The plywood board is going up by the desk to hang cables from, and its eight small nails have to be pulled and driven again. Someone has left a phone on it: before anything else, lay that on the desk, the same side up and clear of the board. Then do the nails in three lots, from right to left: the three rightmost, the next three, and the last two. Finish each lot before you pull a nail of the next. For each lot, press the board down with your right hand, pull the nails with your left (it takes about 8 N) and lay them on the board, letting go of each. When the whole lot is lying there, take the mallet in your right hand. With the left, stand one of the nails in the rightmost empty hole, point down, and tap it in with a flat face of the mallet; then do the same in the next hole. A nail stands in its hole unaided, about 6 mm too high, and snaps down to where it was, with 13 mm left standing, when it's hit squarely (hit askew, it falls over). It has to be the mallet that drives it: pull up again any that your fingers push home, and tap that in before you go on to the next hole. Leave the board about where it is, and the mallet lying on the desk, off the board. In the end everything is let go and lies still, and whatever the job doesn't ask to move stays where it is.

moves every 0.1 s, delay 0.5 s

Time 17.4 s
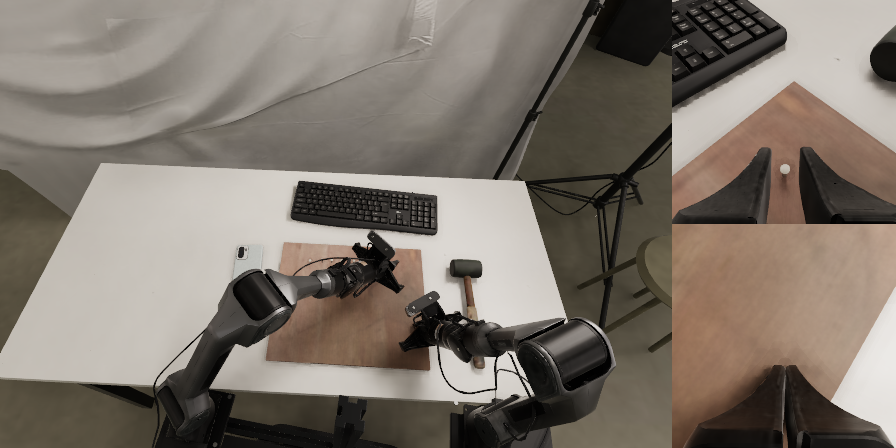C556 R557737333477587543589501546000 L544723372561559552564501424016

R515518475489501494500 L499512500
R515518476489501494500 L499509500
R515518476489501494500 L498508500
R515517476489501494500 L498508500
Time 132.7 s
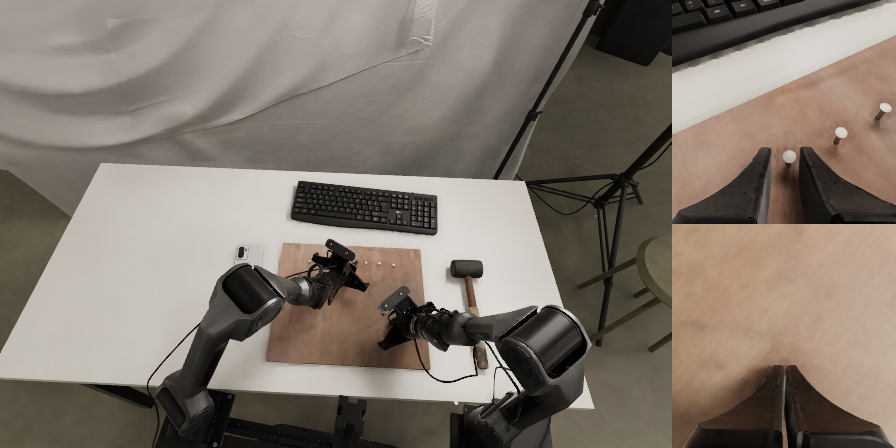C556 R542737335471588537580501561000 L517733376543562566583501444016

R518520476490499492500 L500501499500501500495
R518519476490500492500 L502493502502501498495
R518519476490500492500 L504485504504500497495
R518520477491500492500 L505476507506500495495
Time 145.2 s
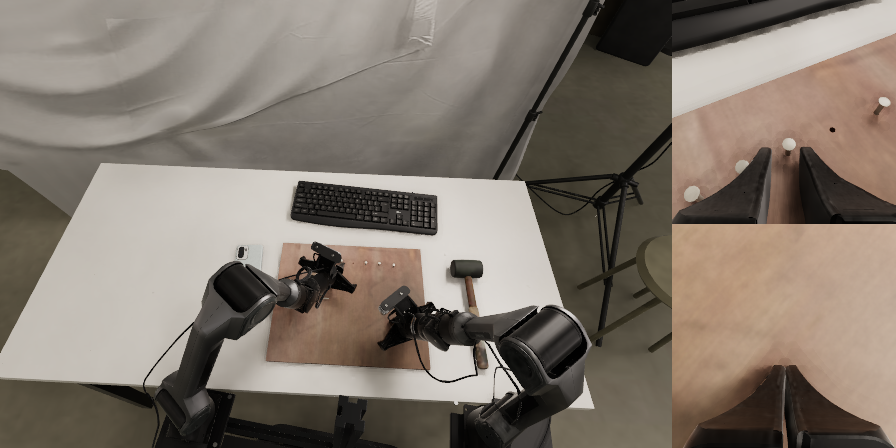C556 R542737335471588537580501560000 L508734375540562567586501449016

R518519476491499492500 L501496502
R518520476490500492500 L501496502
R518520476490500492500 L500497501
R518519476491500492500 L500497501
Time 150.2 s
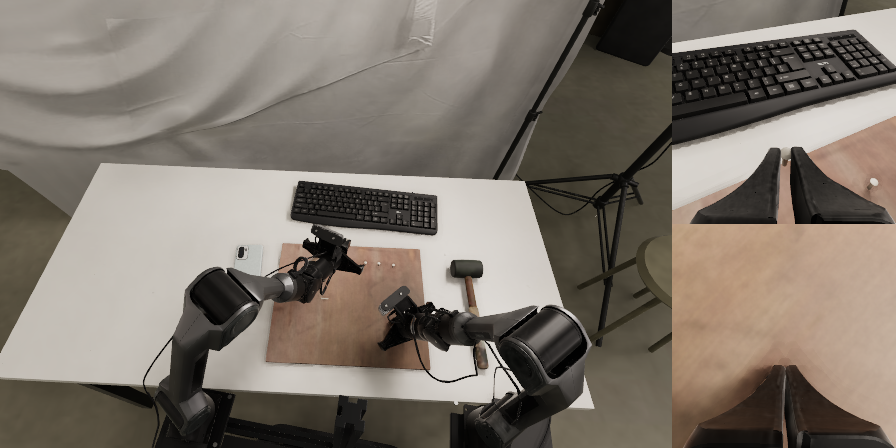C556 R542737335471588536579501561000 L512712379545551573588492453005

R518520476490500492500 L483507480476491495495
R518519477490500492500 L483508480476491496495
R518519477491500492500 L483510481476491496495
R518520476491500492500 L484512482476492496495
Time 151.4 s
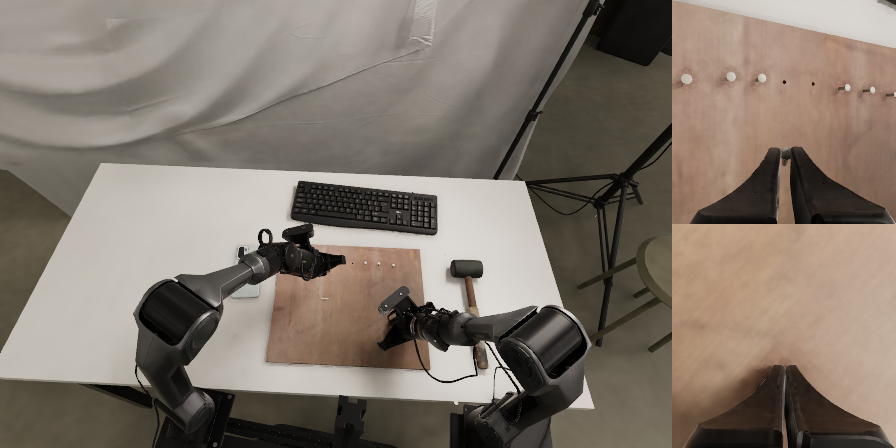C556 R542737335471588537579501561000 L497717363541588526591458499005

R518519476491499492500 L498519494482496495495
R518519477491500492500 L499511495479477496495
R518519476491499492500 L499506496473458498495
R518520476490500492500 L499504498466442499495
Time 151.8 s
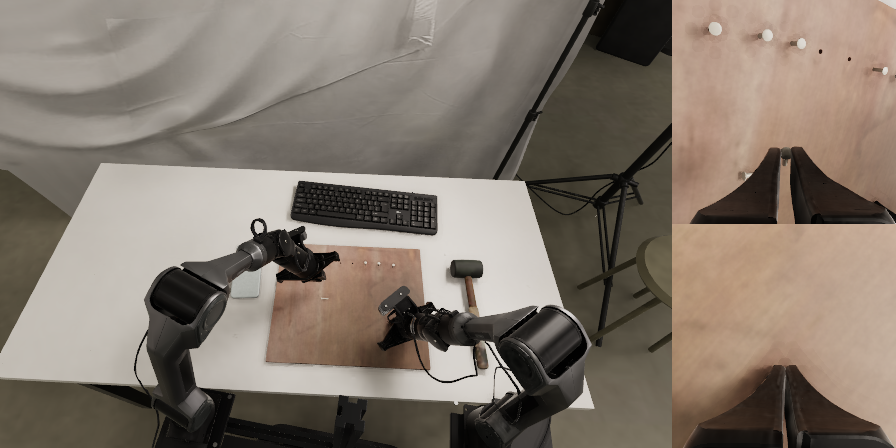C556 R542737335471588537579501561000 L495726361545589503587456521005

R518520476490500492500 L499504498463437499495
R518519476490500492500 L499504498462436499495
R518519477491500492500 L498505498462436500495
R518520476491499492500 L500510498473456500495
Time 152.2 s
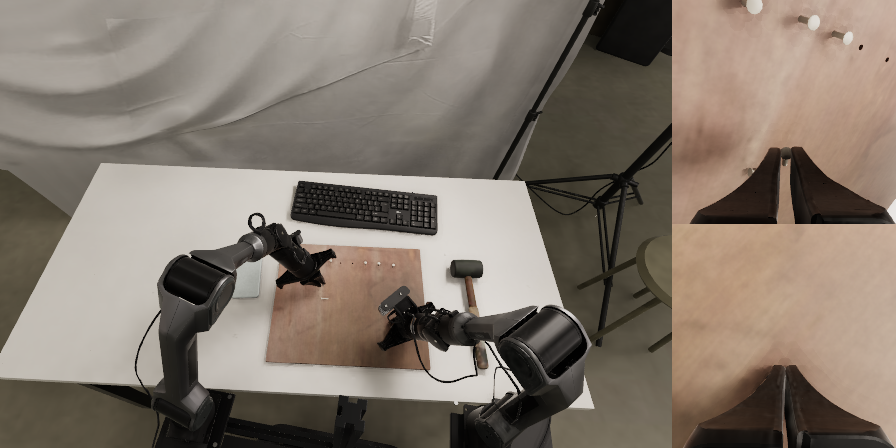C556 R542737335471588537579501561000 L494729360547588495579460545005

R518519476491499492500 L501514497485477500495
R518519476491499492500 L501517497494493500495
R518520476490500492500 L502516498497497500495
R518520476490500492500 L502516498498498500495
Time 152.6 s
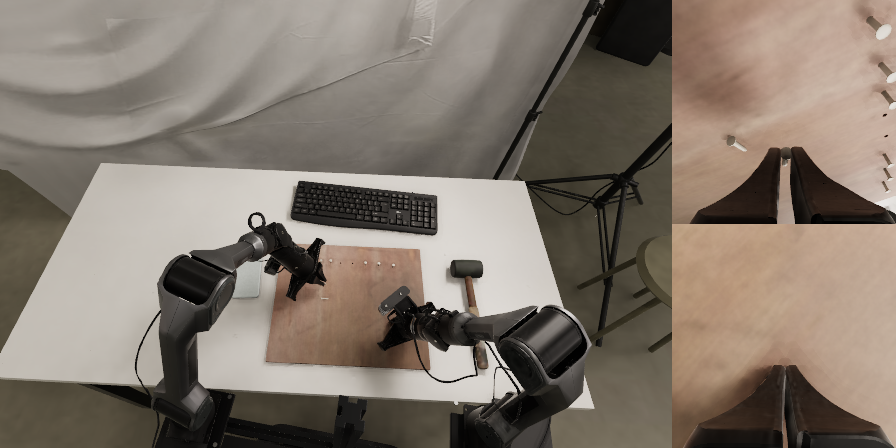C556 R542737335471588537580501561000 L493729359549587496527489596005

R518519477491500492500 L501516497
R518519477491500492500 L501517496
R518520476490500492500 L501516495
R518519476490499492500 L500514494497499501495
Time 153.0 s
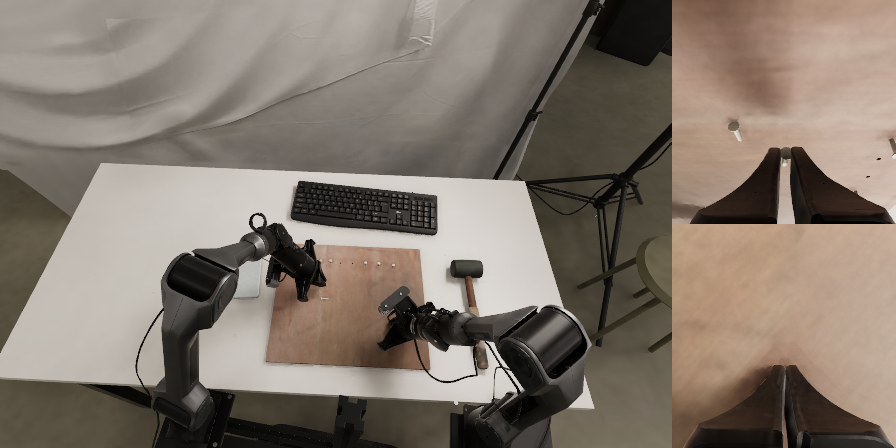C556 R542737335471588537579501561000 L493732359549587496507501600005

R518519476490500492500 L499511494497499501495
R518519477490500492500 L498509494497499501495
R518520477491500492500 L498509495
R518520477491500492500 L498509495
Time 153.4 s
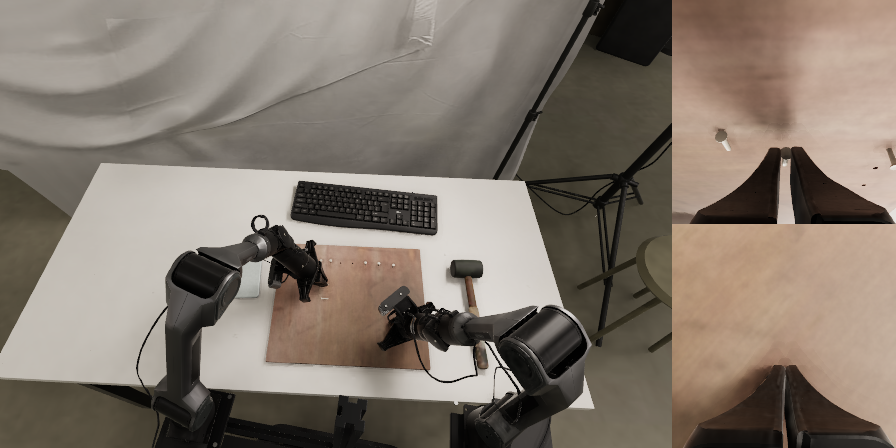C556 R542737335471588537579501561000 L494734360550587497507499600005

R518519476491499492500 L498507495
R518519476491499492500 L499504496
R518520476491499492500 L500502498
R518519477491500492500 L500502499
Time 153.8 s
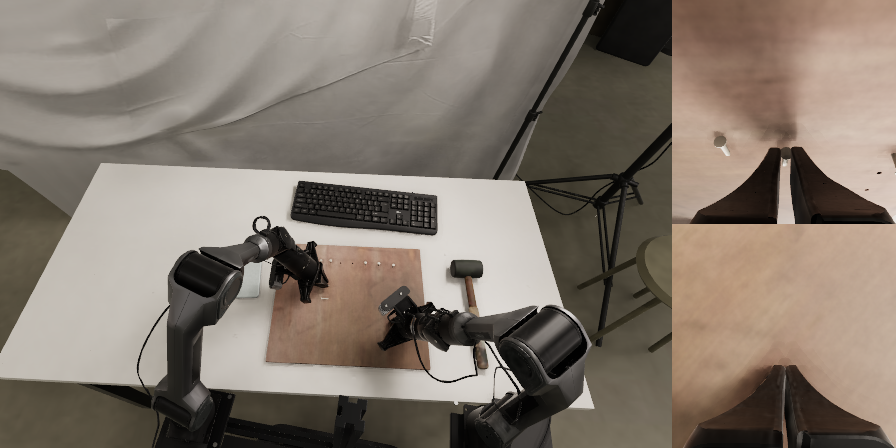C556 R542737335471588536580501561000 L494735359549587497507500600005

R518519476491499492500 L499502499
R518520476490499492500
R518520476490500492500
R518519476490500492500
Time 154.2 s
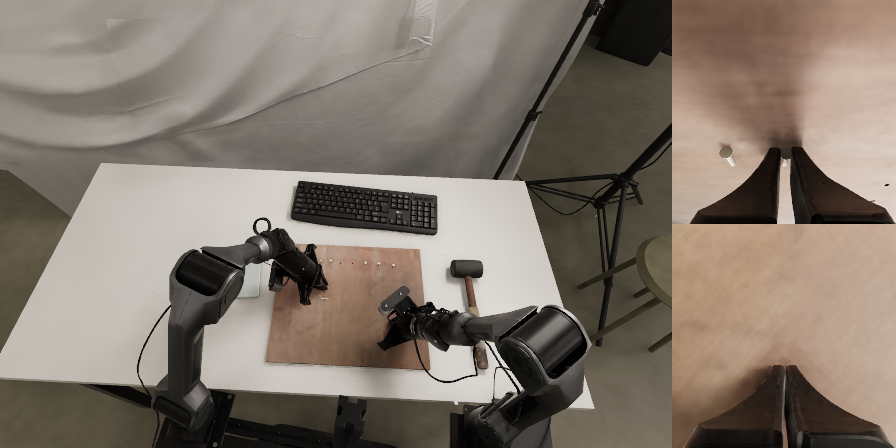C556 R542737335471588537579501561000 L494737358549587496506502600005

R518519477491500492500
R518519477491500492500
R518520476491499492500 L500501499500500500514
R518519476491499492500 L500501499500500500511
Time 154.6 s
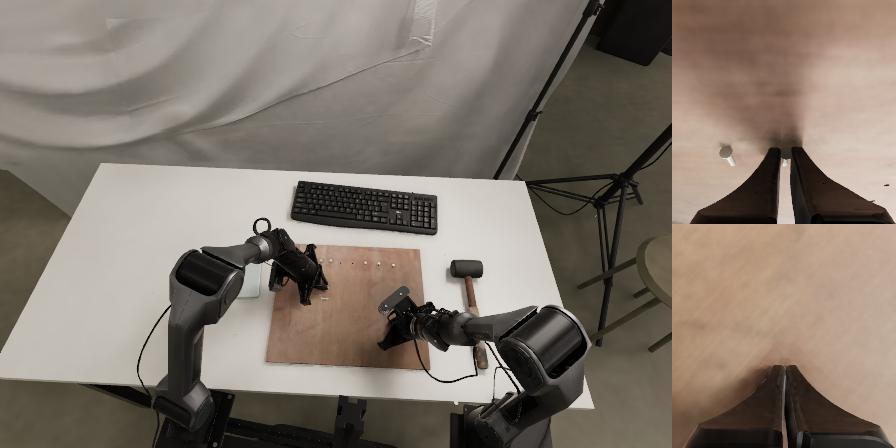C556 R542737335471588537579501561000 L494737358549587496506502600005

R518519476490499492500 L499501500500500500506
R518520476490500492500
R518519477490500492500
R518519477491500492500
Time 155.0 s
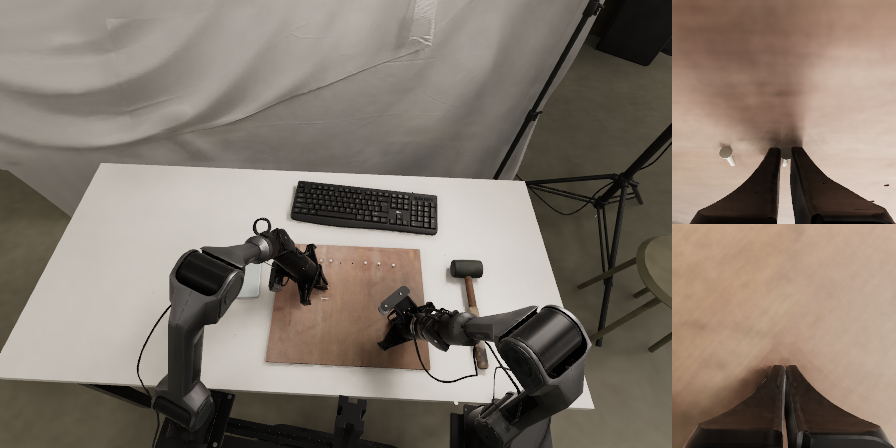C556 R542737335471588537579501561000 L494737358549587496506502600009

R518520477491499492500 L500497501
R518520477491499492500 L500494501
R518519476491500492500 L500486501
R518519477491500492500 L500478501
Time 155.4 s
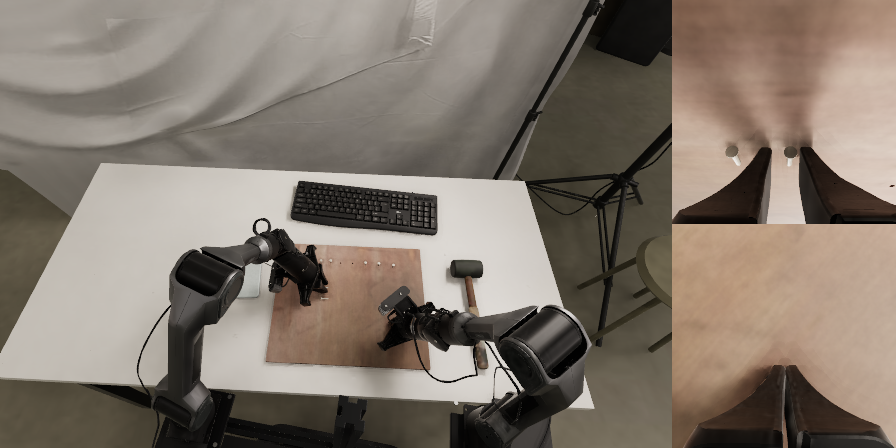C556 R542737335471588536580501561000 L494737358549587495506503600016

R518519476491499492500 L500479502512521500500
R518519476491499492500 L502481501524543499500
R518520476491499492500 L504484502532559498500
R518520476491500492500 L504485503536564497500
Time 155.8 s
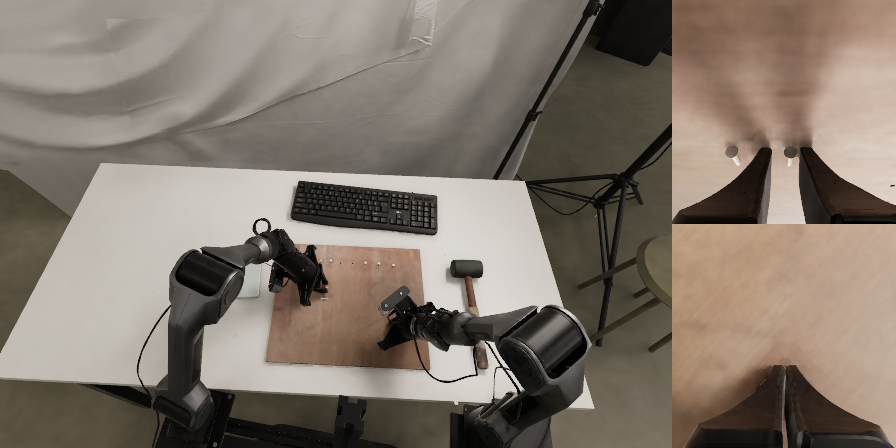C556 R542737335471588536579501561000 L494737357549587495505503600016

R518519476491500492500 L504485503536565497500
R518519476491500492500 L504485503536566497500
R518519476490500492500 L504482503532546501500
R518519477490500492500 L504478505529527503500
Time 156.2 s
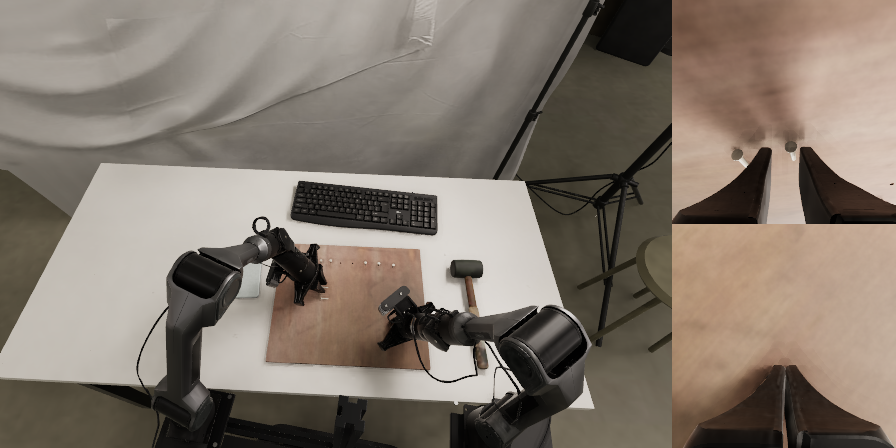C556 R542737335471588536579501561000 L493735358547588494538486591016

R518520476490500492500 L503478508526512505500
R518519476490500492500 L503479511526508505500
R518519477490500492500 L503481513526507505500
R518520476490500492500 L503481515526507506500
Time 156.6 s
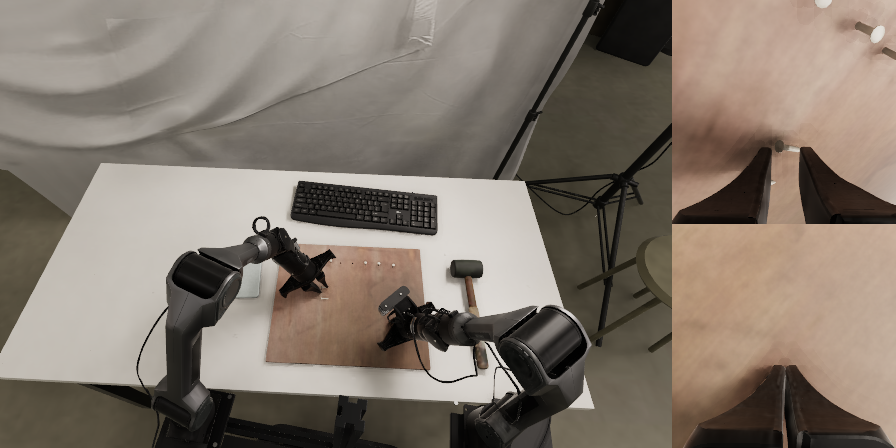C556 R542737335471588537579500561000 L495733359546588493584459536016

R518519476491499492500 L503482517526506506500
R518519477491499492500 L503482518526506506500
R518520476491499492500 L503483520526507506500
R518520476490500492500 L504484521526507507500
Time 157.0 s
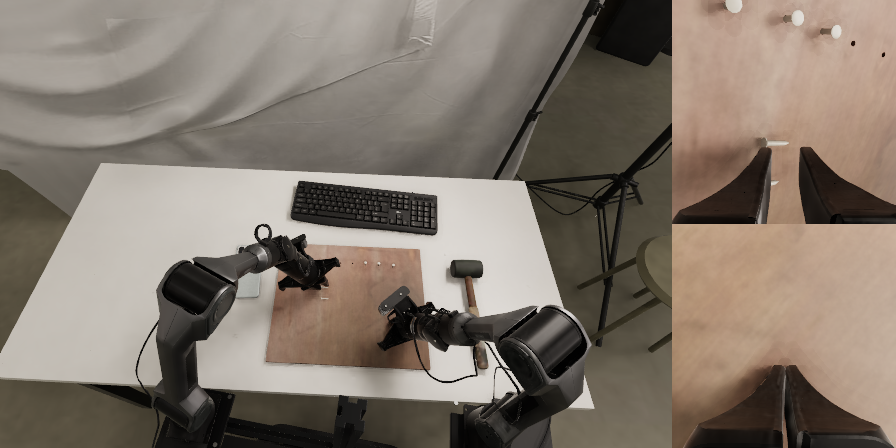C556 R542737335471588537579501561000 L496729360542590512589457515016

R518519477490500492500 L505484521525506508500
R518519477491500492500 L506485521525505508500
R518520476491499492500 L505488521524506509500
R518519476491499492500 L504492520524506510500
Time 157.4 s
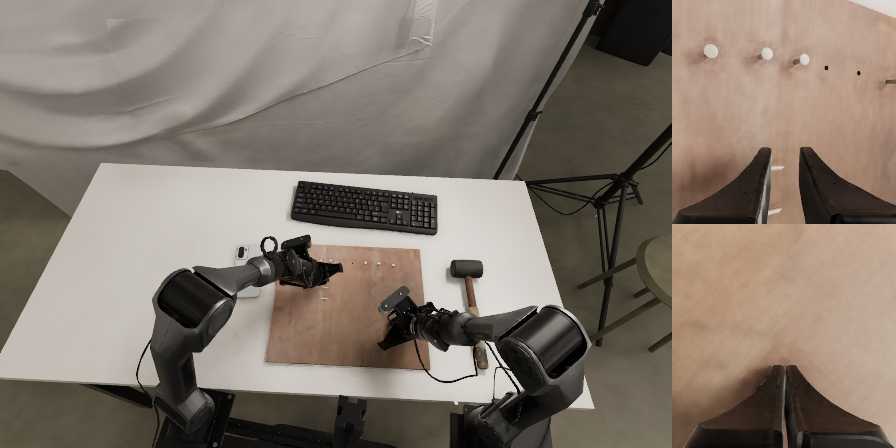C556 R542737335471588537580501561000 L496728364536587532593462498016

R518519476491499492500 L504495518522505510500
R518520476490499492500 L504496517522506511500
R518520476490500492500 L505497516522507512500
R518519477490500492500 L505498514522507512500
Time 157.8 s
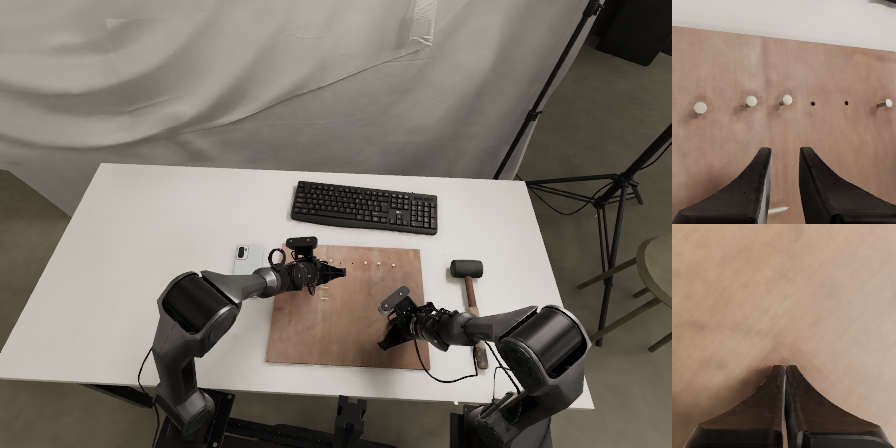C556 R542737335471588537579501561000 L498726369532579552595473482016

R518519477491500492500 L505501512515505508500
R518519477491500492500 L506502510509504503500
R518520476491499492500 L506502508505502500500
R518520476491499492500 L508499508503502498500
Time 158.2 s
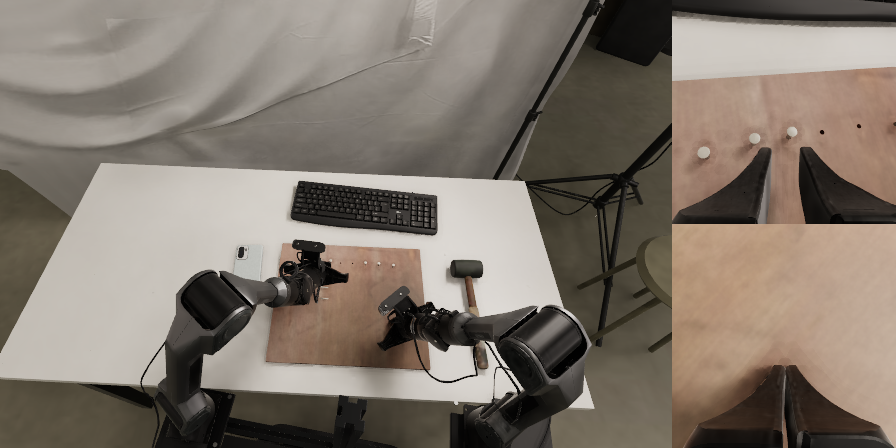C556 R542737335471588537579501561000 L498728373526569567596491473016

R518519476491499492500 L510496509503501497500
R518519477491500492500 L512494511503501497500
R518520476490500492500 L512493512503500497500
R518519476491499492500 L510496510503500497500
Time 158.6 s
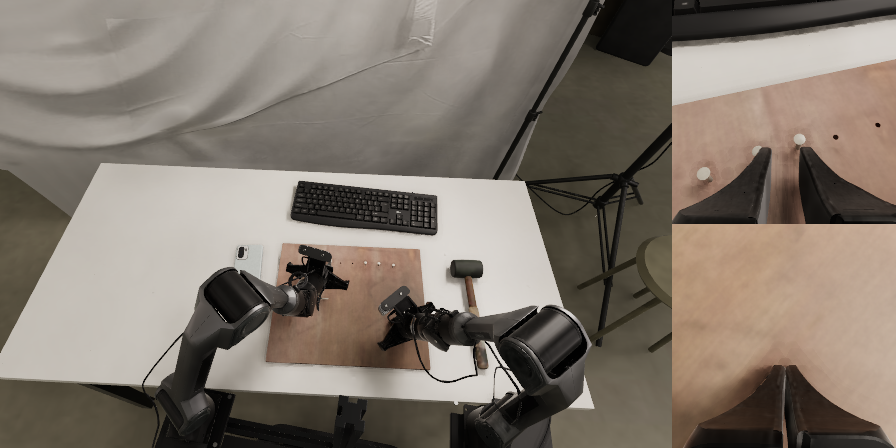C556 R542737335471588537579501561000 L499732374523564573594503467016

R518519477491500492500 L508496507502500497500
R518520477490500492500 L507496506501500497500
R518520476490499492500 L507496505
R518519476491500492500 L507496505
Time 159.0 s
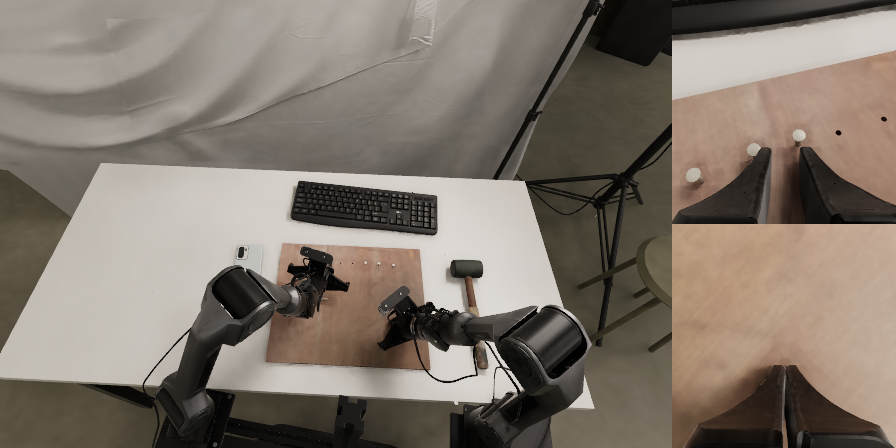C556 R542737335471588537579501561000 L500734375524563574594503467016

R518519477491500492500 L506496504
R518519477491500492500 L506496504
R518519476491500492500 L505496503
R518520476490500492500 L503496502
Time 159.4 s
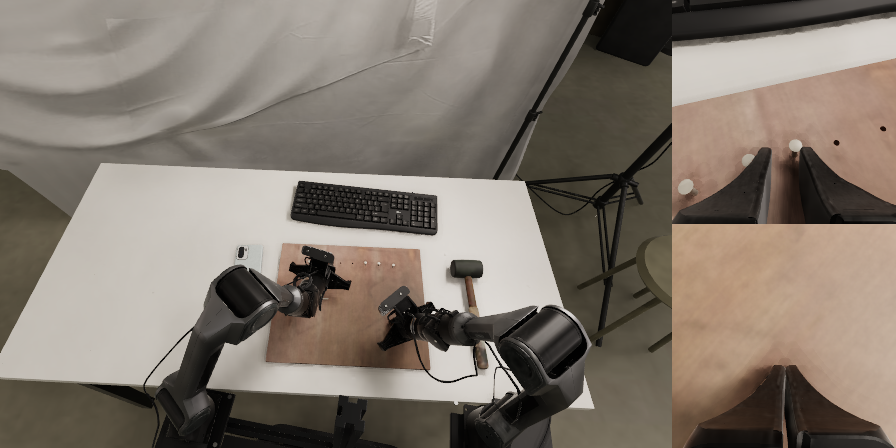C556 R542737335471588537579501561000 L500734376524562575595503467015

R518519476490500492500 L502496502
R518519476490500492500 L501496502
R518519477490500492500 L500497501
R518519477491499492500 L500497501
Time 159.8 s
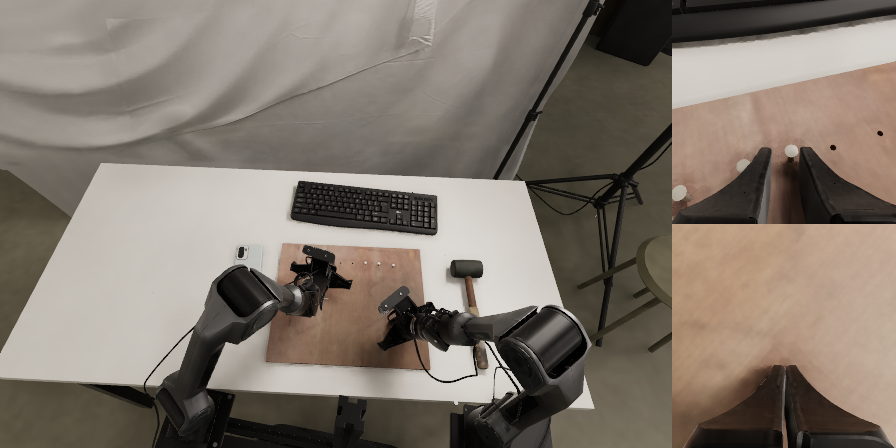C556 R542737335471588537579501561000 L501734377525562575594502467015

R518519477491499492500 L500497501
R518520476491499492500 L500497501
R518520476491499492500 L500497501
R518519477491499492500 L500497501
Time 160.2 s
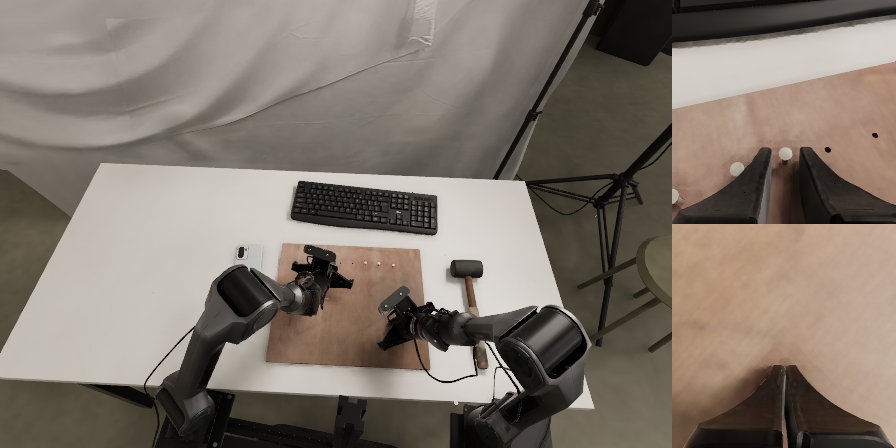C556 R542737335471588537580501561000 L502734377525562574594501467015

R518519477491500492500 L500497501
R518519476490500492500
R518519476491499492500
R518520476491500492500
R518520477490500492500
R518519476490499492500 L500500500501500500484
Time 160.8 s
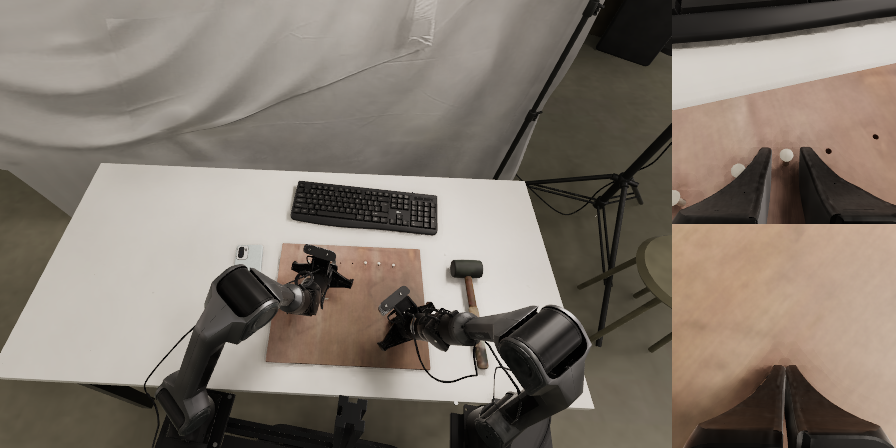C556 R542737335471588537579501561000 L502733377525562574594501467015

R518519477491500492500 L500500500501500500484
R518520477490500492500 L500500500500500501495
R518519476491500492500 L500500500500500501495
R518519477491500492500 L500500500500500500495
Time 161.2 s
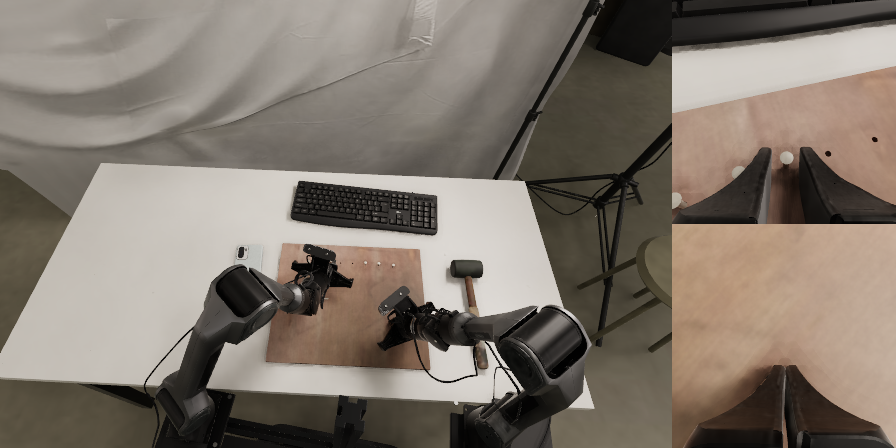C556 R542737335471588537579501561000 L502733377525562574594501467015

R518520476491500492500 L502494502502500499495
R518519476490499492500 L503487504504500498495
R518519476490499492500 L504479506507500497495
R518519477490500492500 L505471509509500496495
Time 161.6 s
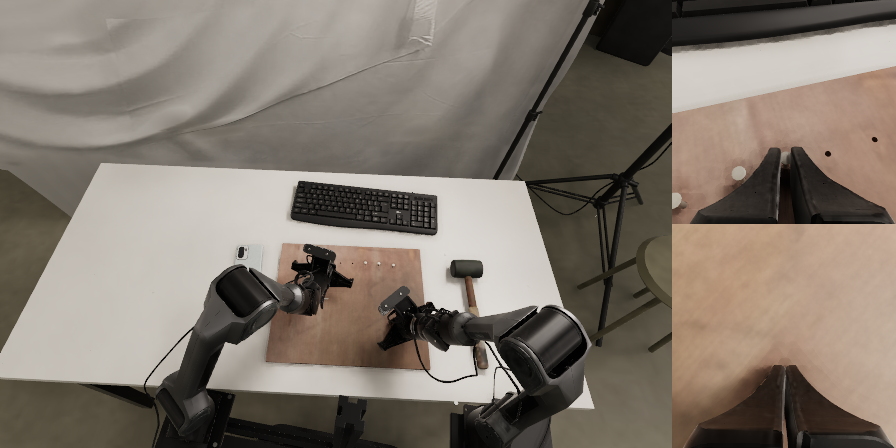C556 R542737335471588537579501561000 L502733377525562574594501467005

R518520477490500492500 L507461512512500494495
R518519477491500492500 L508451515515499492495
R518519477491500492500 L510444517518499491495
R518519477491500492500 L512441519519499491495
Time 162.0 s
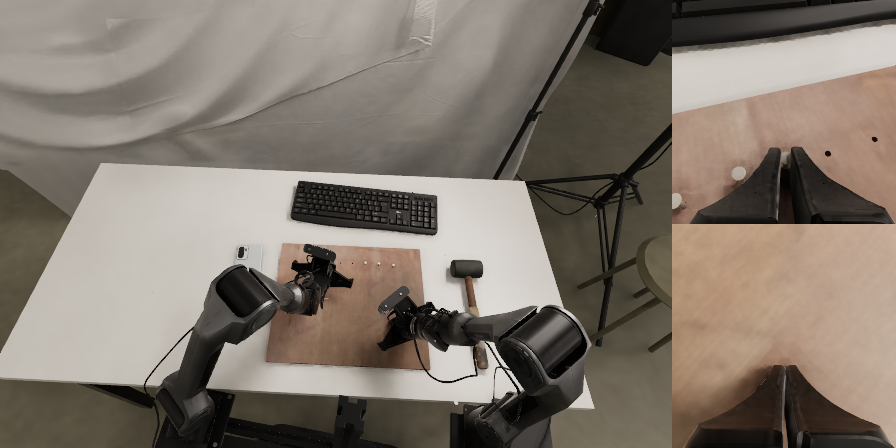C556 R542737335471588537579501561000 L502733377526562575594501467005

R518519477491500492500 L508467510511500495495
R518520477491500492500 L504488503504501498495
R518520477490500492500 L503496500
R518519477490500492500 L503497499
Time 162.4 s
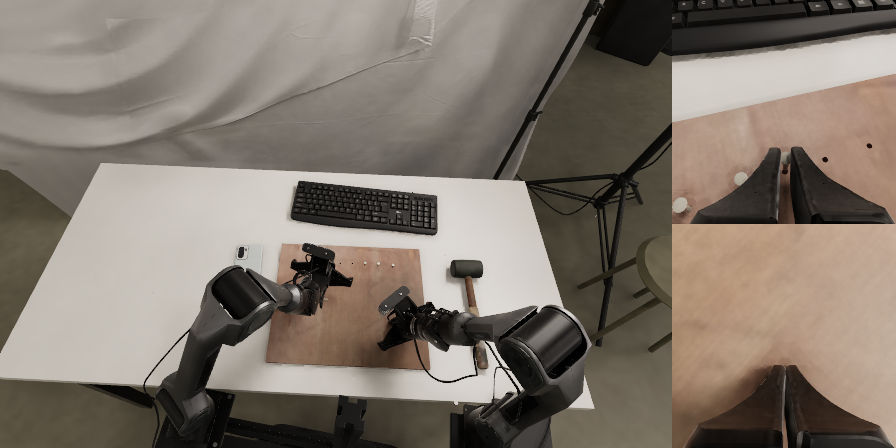C556 R542737335471588536579501561000 L503721380528550582595499468005

R518519477491500492500 L502498500
R518519477491500492500 L502498500
R518519477491500492500 L502499499
R518519477491500492500
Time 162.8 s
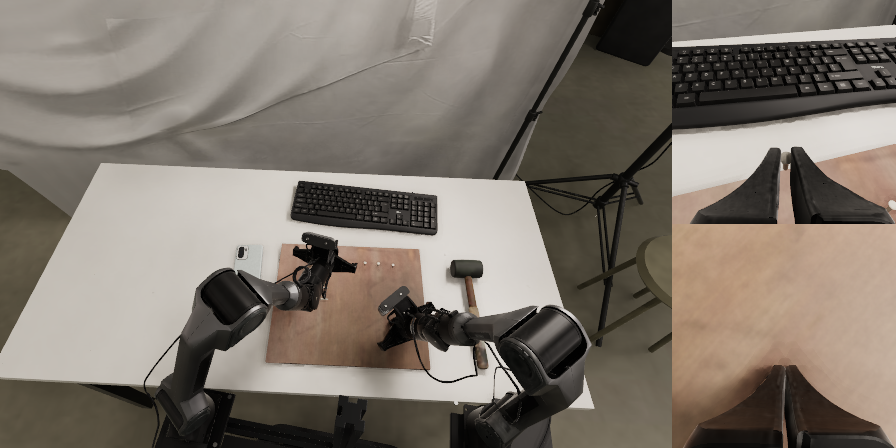C556 R542737335471588537579501561000 L504716382530545584595498468005

R518520477490500492500
R518519477490500492500
R518519477490500492500
R518519477490500492500
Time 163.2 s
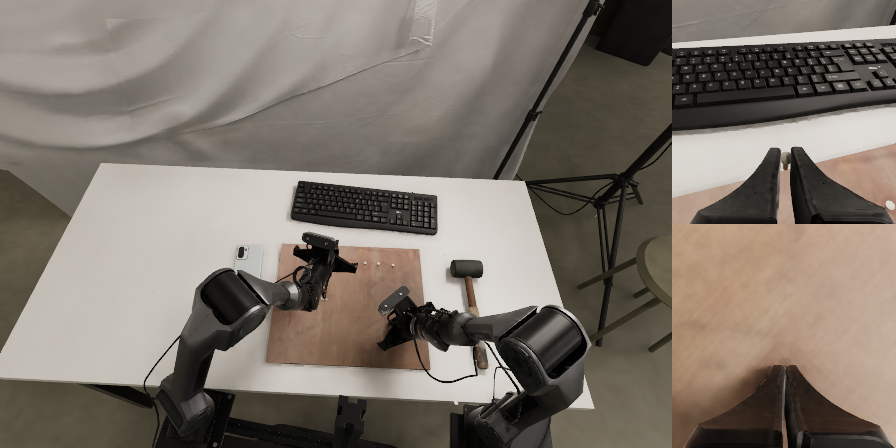C556 R542737335471588537579501561000 L505716382530544584595498467005

R519520477490500492500
R519520477491500492500
R518519477491500492500
R518519477491500492500
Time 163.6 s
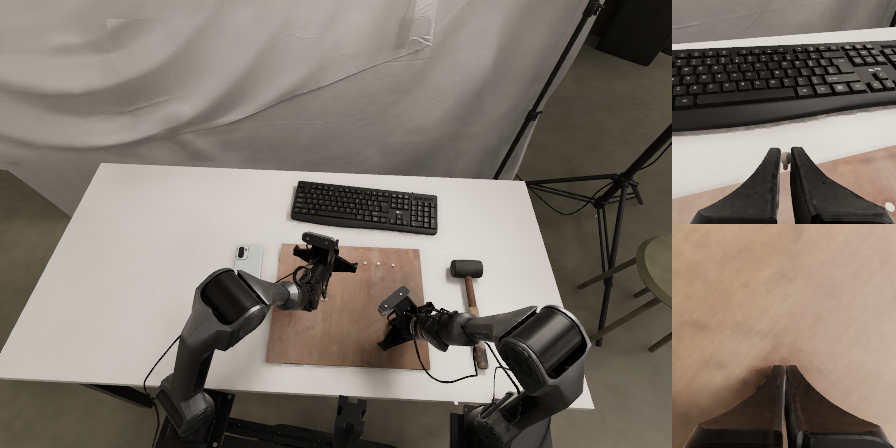C556 R542737335471588537579501561000 L505716382530544585595497468005

R511511486495499495500 L499497498493499496495
R503503496499499498500 L498495496486498492495
R496494504503499502500 L497496493481498490495
R490486510506500505500 L494499492478497490495
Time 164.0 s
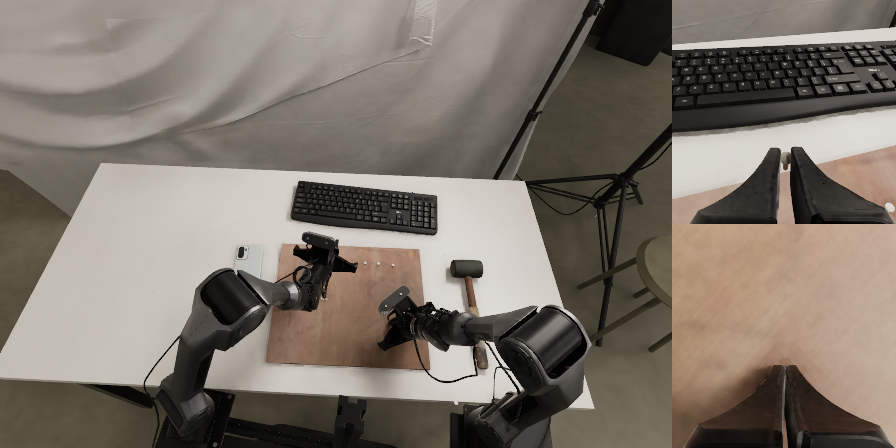C556 R542737335471588536579501561000 L505716382530544585595498468005

R491487510506500504500 L494502494483497493495
R485477517509500508500 L494503493484497493495
R480468523512499510500 L494503491483497493495
R480467522512500511500 L494502492484497493495
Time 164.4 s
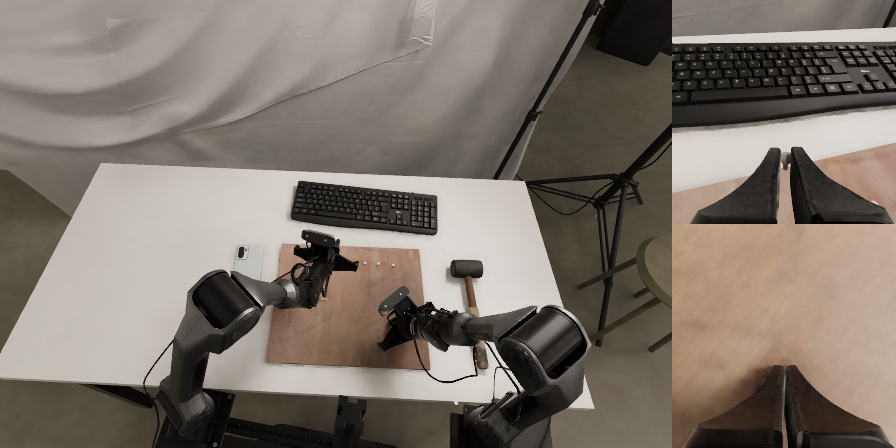C556 R542737335471588537579500561000 L505713381533550580594489468005

R500475518505505504532 L494503490482497492495
R521484514498511497532 L493504488479497491495
R537489513493516494521 L493506486477497492495
R543492510492518494500 L493507486477497493495
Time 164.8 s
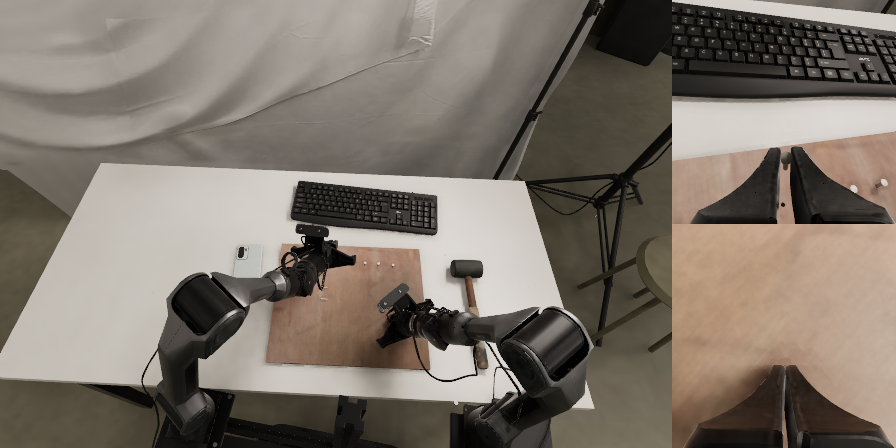C556 R538732340466584543579500561000 L503712379535562570594476474005

R534494507494515496500 L495506489483498495495
R534494508495515496500 L495508489483498496495
R537493509496516495500 L495508489482499496495
R532493508497513495500 L496507490483499496495
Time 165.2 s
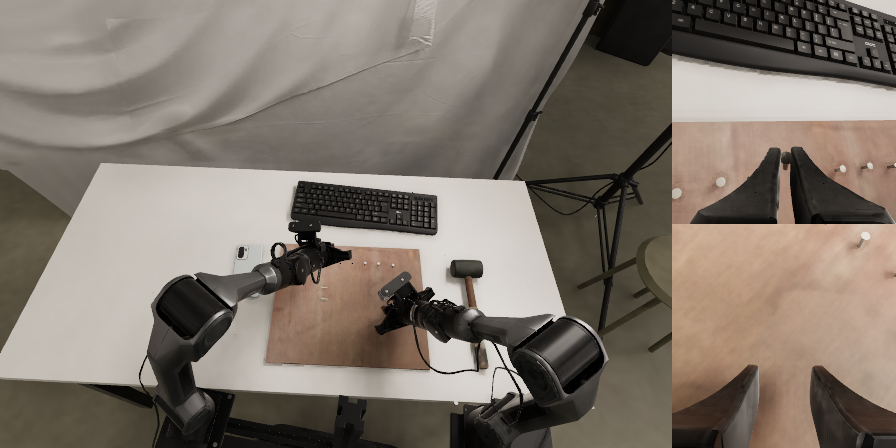C556 R543728344471584545584499555031 L500713376538572559592464484005

R534493509498514493500 L496510489481498495495
R538493510499514490500 L496514488479497495495
R531493509500512492500 L496514490482498496495
R534494508501512489500 L496517489480498496495
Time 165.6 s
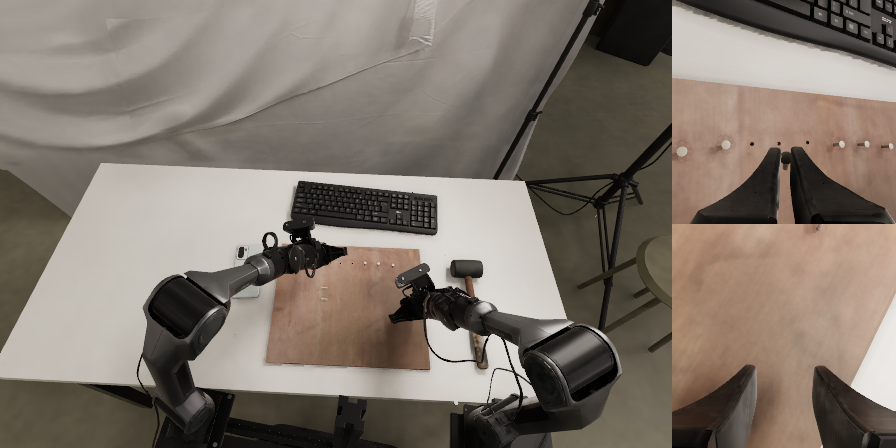C556 R557727346486590542593498536032 L498715373540580544591458494005

R538494509502513486500 L497520489477498495495
R542495510504515483500 L498523489474498495495
R543496510504514481500 L498524488473498495495
R540497509506512479500 L499525489472498494495
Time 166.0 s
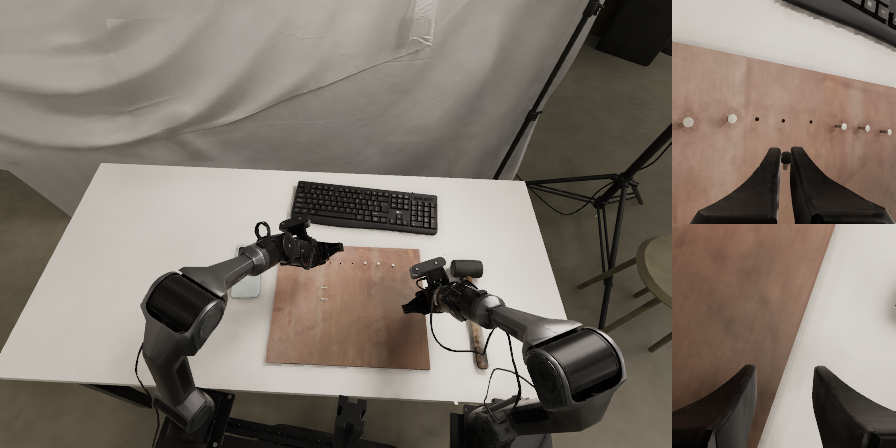C556 R567726347499591540597491524032 L497717372542585532589455503005

R536497509508509478500 L499525490472498494495
R523497506506506485500 L500518491480499495495
R519498505507503485500 L501510492477479496495
R519501502508500482500 L502504494471458497495
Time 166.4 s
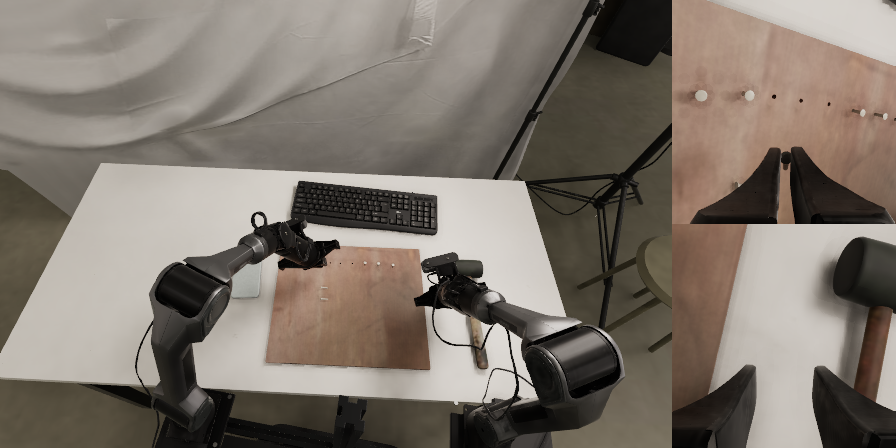C556 R579724349519589541596474510032 L495723370544589514588454515005

R515501500507500486500 L502502496464443498495
R510499499504500492500 L501503495462438498495
R505498499502500496500 L501504495462438498495
R504499497 L500504494462438498495
